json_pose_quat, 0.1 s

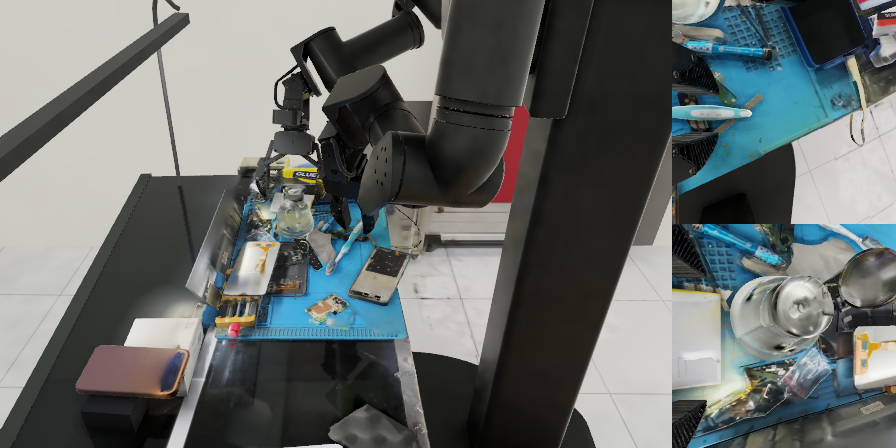R 297 -180 18, 3 43 -90, 100 -4 2, 100. L 152 -94 35, -11 -32 -94, -95 32 0, 34. Camera 117 812 611, 7 -84 -54, -100 -9 0
{"right": {"position": [0.297, -0.180, 0.018], "rotation": [0.148, -0.701, -0.677, -0.166], "gripper": 0.100}, "left": {"position": [0.152, -0.094, 0.035], "rotation": [0.141, 0.577, -0.799, 0.099], "gripper": 0.034}}

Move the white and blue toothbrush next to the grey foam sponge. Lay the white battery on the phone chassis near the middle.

{"right": {"position": [0.297, -0.180, 0.015], "rotation": [0.148, -0.701, -0.678, -0.165]}, "left": {"position": [0.152, -0.094, 0.030], "rotation": [0.141, 0.577, -0.798, 0.099], "gripper": 0.033}}
